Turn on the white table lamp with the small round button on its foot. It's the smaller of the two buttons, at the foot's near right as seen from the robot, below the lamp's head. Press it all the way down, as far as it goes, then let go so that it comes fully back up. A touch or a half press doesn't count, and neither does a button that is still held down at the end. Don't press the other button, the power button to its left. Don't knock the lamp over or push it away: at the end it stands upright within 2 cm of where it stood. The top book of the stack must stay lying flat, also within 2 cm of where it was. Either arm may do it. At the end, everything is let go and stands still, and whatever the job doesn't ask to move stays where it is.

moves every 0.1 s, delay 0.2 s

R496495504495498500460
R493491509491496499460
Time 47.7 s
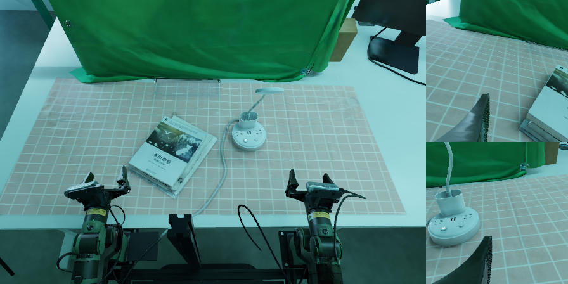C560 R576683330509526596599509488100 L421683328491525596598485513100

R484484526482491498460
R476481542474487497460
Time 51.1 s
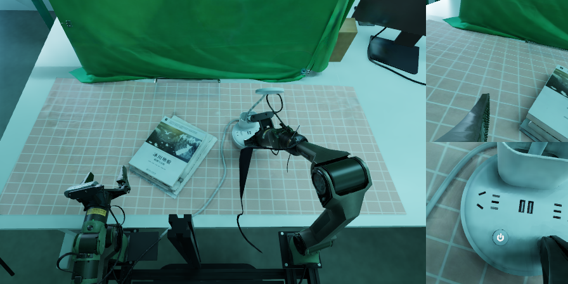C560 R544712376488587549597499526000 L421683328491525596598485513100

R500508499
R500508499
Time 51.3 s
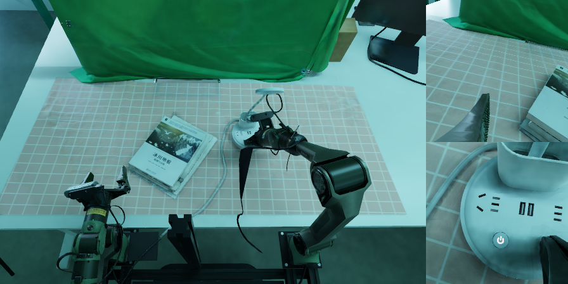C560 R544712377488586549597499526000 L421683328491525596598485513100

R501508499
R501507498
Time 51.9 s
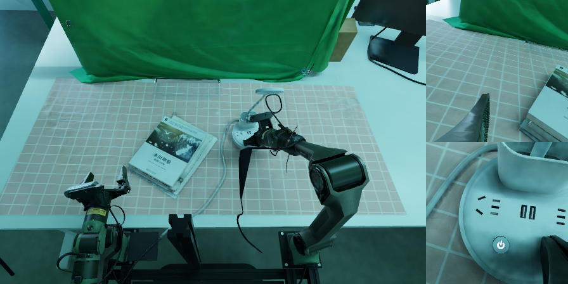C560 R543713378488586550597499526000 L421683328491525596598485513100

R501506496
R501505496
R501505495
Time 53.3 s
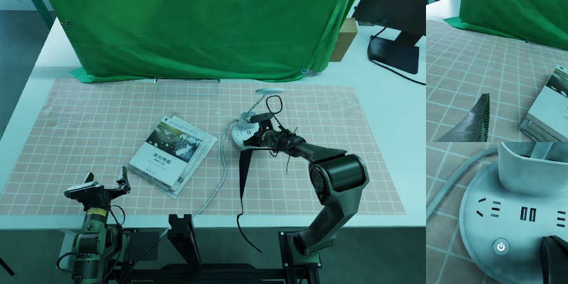C560 R543713378487584553597499526000 L421683328491525596598485513100

R502508491496500498500
R503508491496500498500
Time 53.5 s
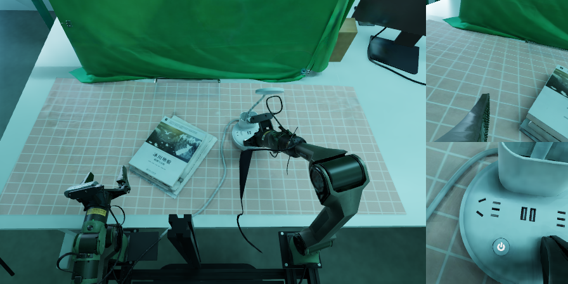C560 R543713378487584553597499526000 L421683328491525596598485513100

R503507492496500499500
R503507492496500499500
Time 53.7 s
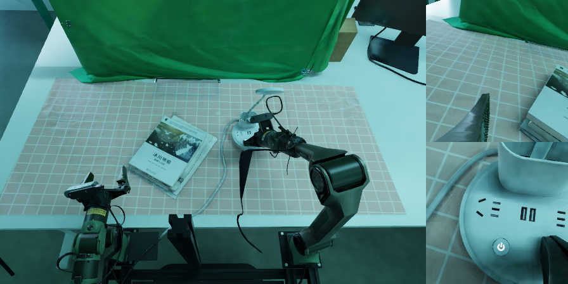C560 R543713378487584553597499526000 L421683328491525596598485513100

R502506493497499499500
R502506493497500499500
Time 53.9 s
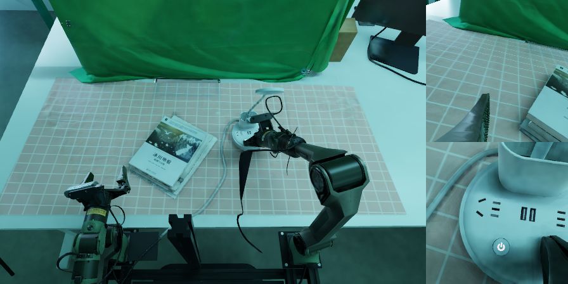C560 R543713378487584553597499526000 L421683328491525596598485513100

R502506493497500499500
R501505494497500499500
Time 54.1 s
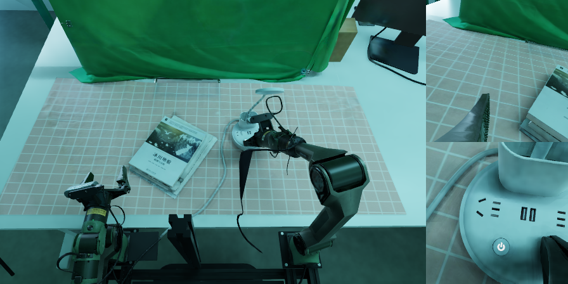C560 R543713378487584553596499526000 L421683328491525596598485513100

R501505494497500499500
R502505494497500499500
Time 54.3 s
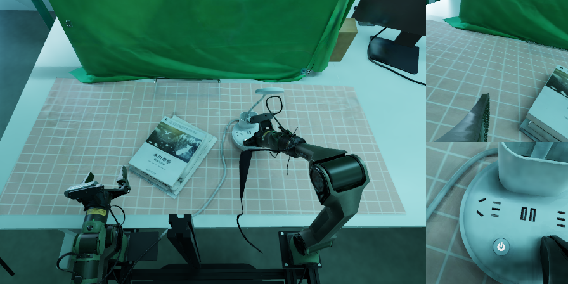C560 R543713378487584553597499526000 L421683328491525596598485513100

R502506494497500499500
R502506493497500499500
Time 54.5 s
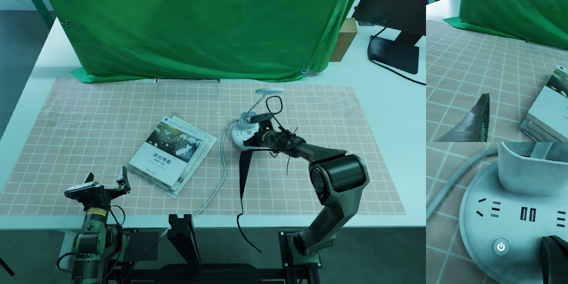C560 R543713378487584553597499526000 L421683328491525596598485513100

R502506493497500499500
R502505494497500499500
R502505494497500499500
R502505494497500499500
R501502496497500499500
R500498498497500499500
R502495497496500499500
R503491498496500499500
R504490499
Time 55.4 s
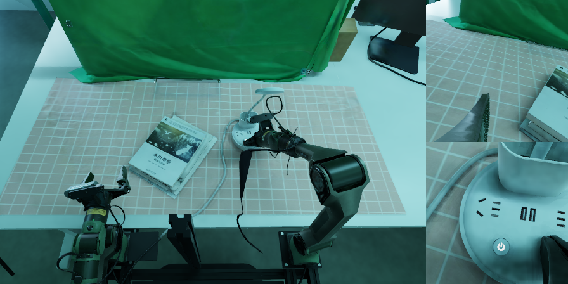C560 R543713378487584552597499526000 L421683328491525596598485513100

R504490501
R503490504
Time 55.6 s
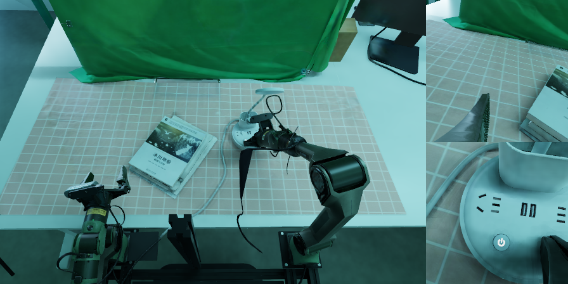C560 R544713376488586549596499526000 L421683328491525596598485513100

R502490506
R502490506
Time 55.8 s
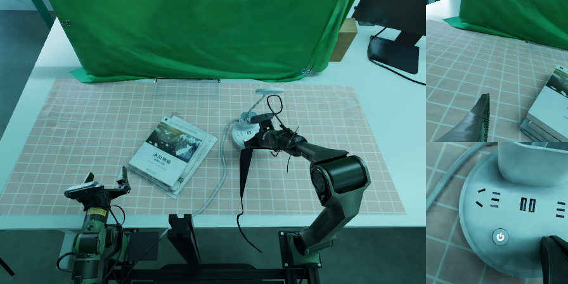C560 R544713376488587548596499527000 L421683328491525596598485513100

R501489507
R501489507
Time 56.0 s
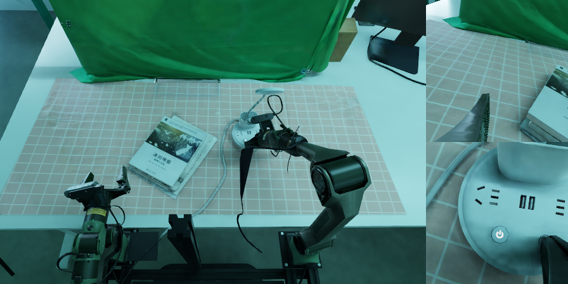C560 R544713376488587548596499527000 L421683328491525596598485513100

R501490507503500500500
R500491507503500500500
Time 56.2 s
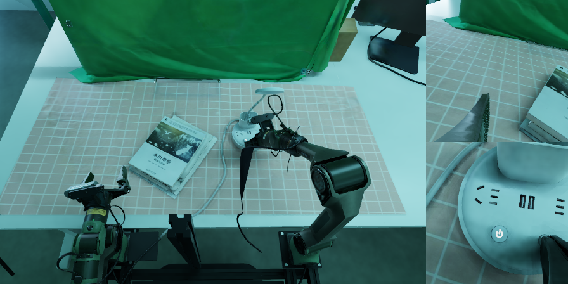C560 R545713375488588547596499526000 L421683328491525596598485513100

R499491508504500501500
R498491507504500501500
